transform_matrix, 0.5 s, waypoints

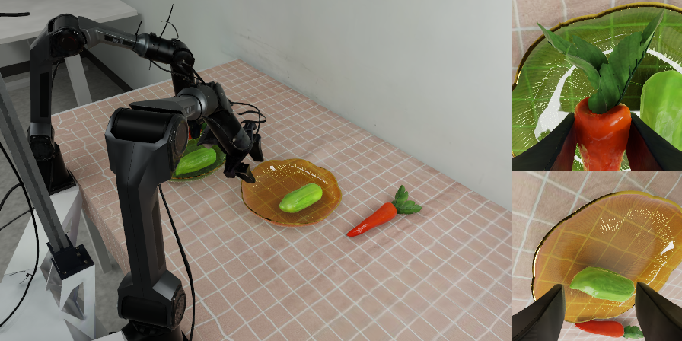R 352 -111 125, 43 -13 -89, 81 50 32, 54. L 357 180 76, 2 -1 -100, -4 -100 1, 35. Camera -119 -715 723, 49 62 -62, 79 -62 0
right matrix: -0.403 0.806 0.434 0.352 0.858 0.497 -0.128 -0.111 -0.319 0.321 -0.892 0.125; gripper: 0.054
left matrix: 0.999 -0.035 0.020 0.357 -0.035 -0.999 -0.012 0.180 0.020 0.011 -1.000 0.076; gripper: 0.035

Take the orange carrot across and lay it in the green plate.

right matrix: 0.284 0.915 0.289 0.414 0.956 -0.247 -0.156 -0.184 -0.072 0.320 -0.945 0.114; gripper: 0.060
left matrix: 0.999 -0.035 0.011 0.356 -0.035 -0.999 0.001 0.184 0.011 -0.001 -1.000 0.077; gripper: 0.000
